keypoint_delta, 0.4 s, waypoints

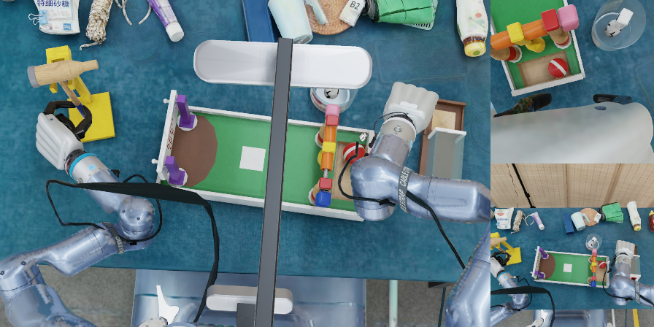R 272 1080 394, -19 98 2, 39 6 92, 55, tips -9 87 126, -23 131 146, -25 79 89, -39 79 74, -58 82 68. L -329 1131 451, 33 29 90, -94 -1 34, 12, tips 2 99 115, 24 111 141, 24 77 86, 39 75 74, 56 75 66. Camera 1244, 0 96 28, 100 0 0

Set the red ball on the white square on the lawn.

R500500500497499495502500505t500501499i500499500m500500500 L498511504512500495490500504t500500500i500499500
